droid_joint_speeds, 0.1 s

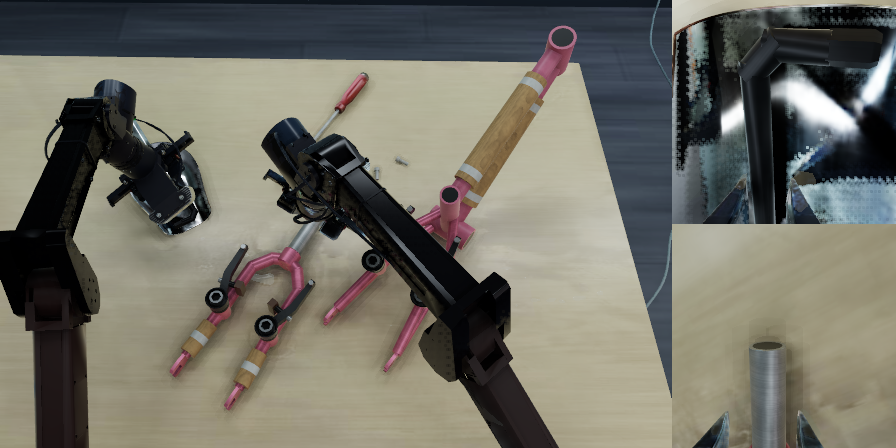R joints 38 147 149 -74 10 69, 455 24 72, 31 6 -95, -49 -84 -21, 34. L joints 1 149 141 -70 18 149, 548 271 19, 17 -31 -94, -50 79 -35, 21. Camera -11 -6 849, 50 0 -86, 0 -100 0

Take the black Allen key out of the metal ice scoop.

[0.00, 0.00, 0.00, 0.00, 0.00, 0.00, 0.61, 0.00, -0.01, -0.02, 0.01, 0.00, 0.00, 0.76]
